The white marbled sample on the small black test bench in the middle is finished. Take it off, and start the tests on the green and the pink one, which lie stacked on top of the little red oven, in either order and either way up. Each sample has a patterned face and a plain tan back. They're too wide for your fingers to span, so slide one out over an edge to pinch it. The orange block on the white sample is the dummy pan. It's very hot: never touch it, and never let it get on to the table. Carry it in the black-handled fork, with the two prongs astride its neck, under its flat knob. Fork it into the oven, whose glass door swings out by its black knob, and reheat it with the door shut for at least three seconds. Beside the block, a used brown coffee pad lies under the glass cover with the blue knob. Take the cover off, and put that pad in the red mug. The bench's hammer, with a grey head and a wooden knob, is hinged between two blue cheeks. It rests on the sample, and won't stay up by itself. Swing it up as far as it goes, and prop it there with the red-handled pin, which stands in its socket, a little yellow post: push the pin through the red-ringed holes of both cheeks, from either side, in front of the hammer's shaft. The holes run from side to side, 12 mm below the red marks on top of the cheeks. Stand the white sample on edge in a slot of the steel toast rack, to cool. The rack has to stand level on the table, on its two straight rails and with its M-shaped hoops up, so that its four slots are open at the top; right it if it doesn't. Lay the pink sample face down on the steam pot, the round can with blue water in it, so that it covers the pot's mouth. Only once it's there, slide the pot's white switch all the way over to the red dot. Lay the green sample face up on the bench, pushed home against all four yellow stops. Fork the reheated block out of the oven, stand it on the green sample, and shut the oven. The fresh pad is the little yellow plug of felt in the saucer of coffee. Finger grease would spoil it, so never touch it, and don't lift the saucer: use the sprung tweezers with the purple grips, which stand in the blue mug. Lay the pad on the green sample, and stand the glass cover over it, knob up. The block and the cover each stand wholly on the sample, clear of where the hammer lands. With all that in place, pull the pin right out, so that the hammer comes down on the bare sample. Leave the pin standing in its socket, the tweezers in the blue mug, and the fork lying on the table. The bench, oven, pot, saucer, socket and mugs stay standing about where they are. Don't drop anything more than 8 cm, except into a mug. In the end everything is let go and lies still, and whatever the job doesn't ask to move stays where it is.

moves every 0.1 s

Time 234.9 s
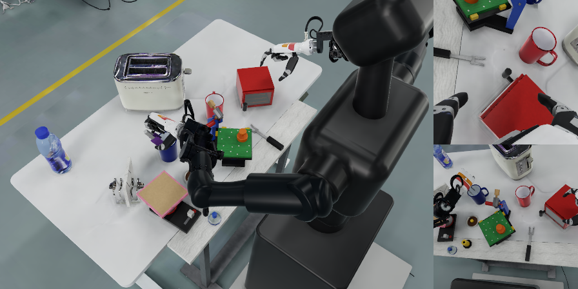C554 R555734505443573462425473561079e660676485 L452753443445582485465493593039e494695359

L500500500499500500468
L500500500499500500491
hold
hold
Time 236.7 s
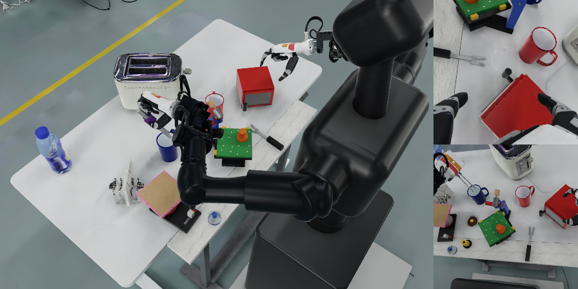C554 R555734505443573462425473561079e660676485 L450727442445582485465494593017e489682355

hold
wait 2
L499500499501499500508
L499500499501500500508
hold
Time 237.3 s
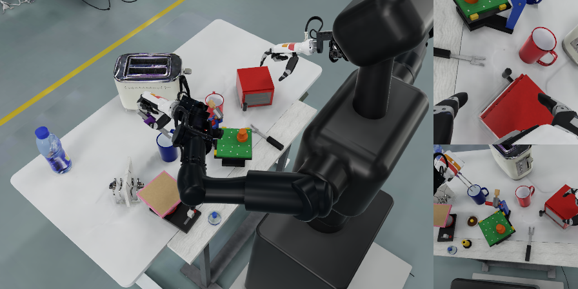C554 R555734505443573462425473561079e660676485 L450727442445582485465493593019e489682354

hold
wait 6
L508498487499500500500
L515496474
L513497472499499499500
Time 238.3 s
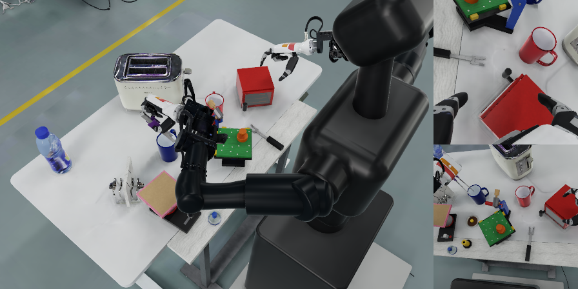C554 R555734505443573462425473561079e660676485 L454726436445582485466494594019e489682349

L511506471498499498500
L513513471e502514473
L513515471e504518474
L514524470497499498500
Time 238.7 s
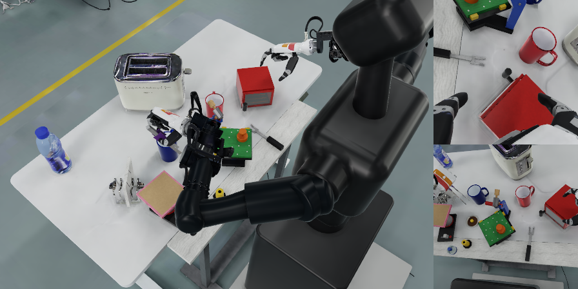C554 R555734505443573462425473561079e660676485 L460730425446583484465495594019e489686339

L513526471497500498500
L512523475
L509522482e507517485
L507521489e508519491
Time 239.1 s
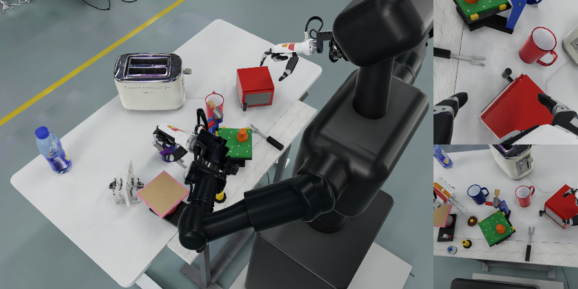C554 R555734505443573462425473561079e660676485 L464738417446582483466496594019e491691332

L508523491
L507518495
L504510498
L503509499
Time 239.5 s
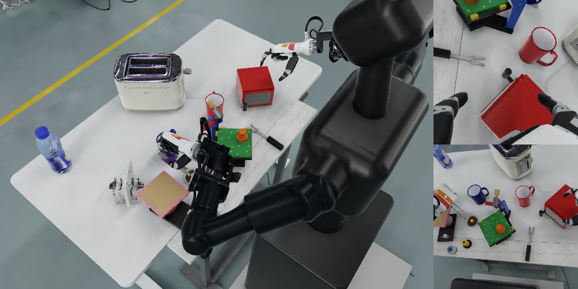C554 R555734505443573462425473561079e660676485 L466744415447583483466498594019e493694331

L503508501
L503508501
L502506502e504510501
L502506501e505511500
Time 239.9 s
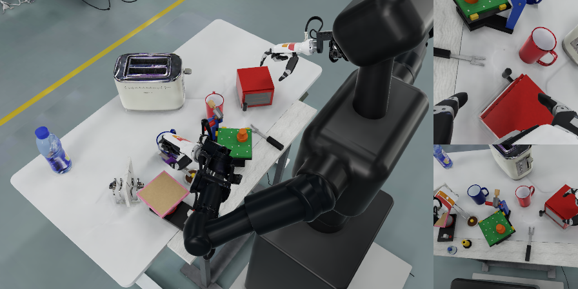C554 R555734505443573462425473561079e660676485 L467746416446583483466497594019e494697331

L504510500
L503509500
L501504501
hold
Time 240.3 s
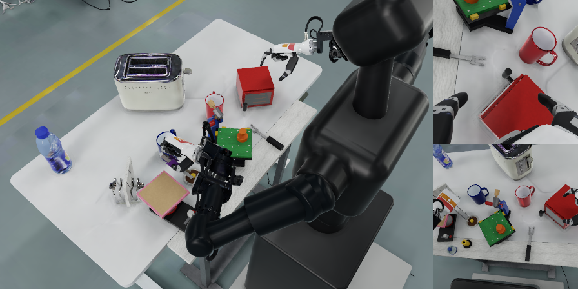C554 R555734505443573462425473561079e660676485 L468749416447583482466498594019e494699331

hold
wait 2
L498504500500501499500
L496508501500502498500
L495510500
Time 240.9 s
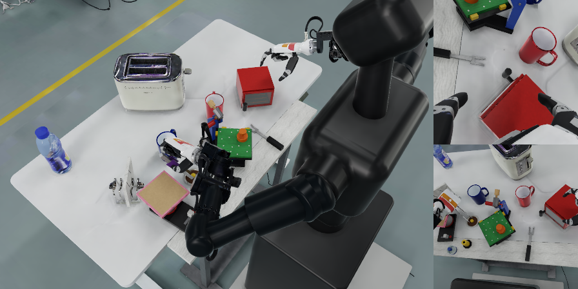C554 R555734505443573462425473561079e660676485 L467751416448584484467498594019e494699331

L495509499500501499500
L498507500
L501503500
L504501501
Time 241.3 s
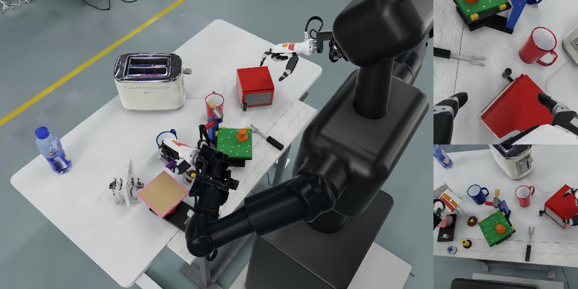C554 R555734505443573462425473561079e660676485 L466753416449584484468498595019e495699331

L506501502
L507501502
L507501502
L507501502e499498502
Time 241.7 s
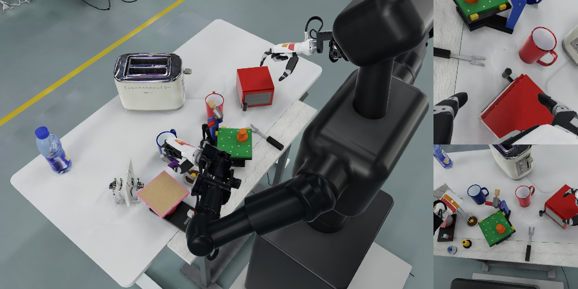C554 R555734505444573462425473561079e660676485 L468754417448584484468498595019e495700332

L505501501
L501498502
hold
hold
hold
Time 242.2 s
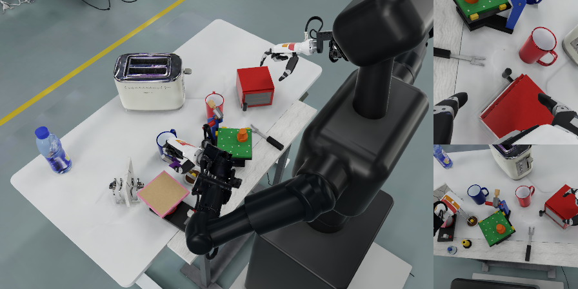C554 R555734505444573462425473561079e660676485 L469754417448584484468498595019e494699333

L501499501500501499478
L501499500500501499478
L500500499500500500487
L499500499500500500487
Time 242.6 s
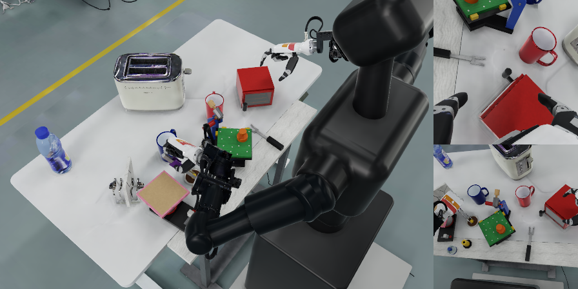C554 R555734505444573462425473561079e660676485 L469754417449585484469498595016e494699332

L499500500500500500487
hold
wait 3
L500490500
L500479500
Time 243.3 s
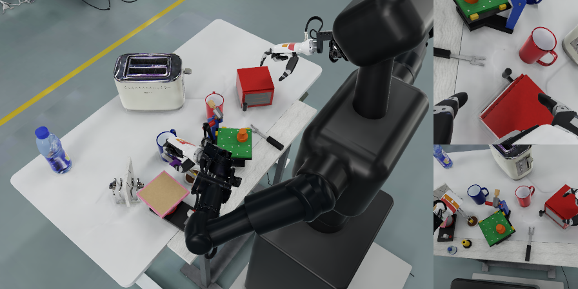C554 R555734505444573462425473561079e660676485 L469751417449585484468499595016e494697332

L504464505501504500490
L509457509500508499490
L513455516500513498490
L517457521500516498490
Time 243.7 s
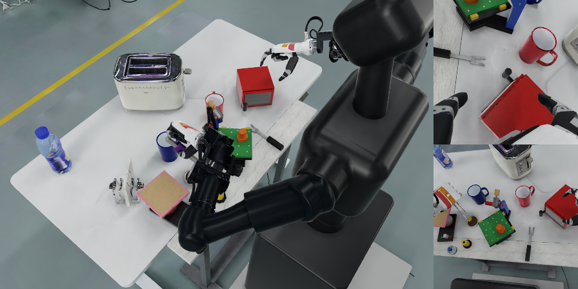C554 R555734505444573462425473561079e660676485 L475736422451587491483500598016e491689332

L518462523501517498490
L519468523501518498490
L519474523501518497490
L518477523500517497490
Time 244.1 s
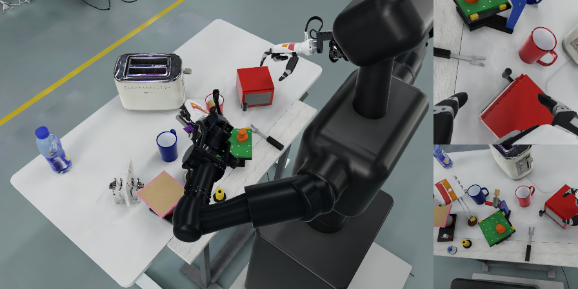C554 R555734505444573462425473561079e660676485 L484725432456590504509501600016e488680333

L508486513500509499490e497481507
L510489515501510499490e498482508
L516487520501515498490
L519489524501518498490
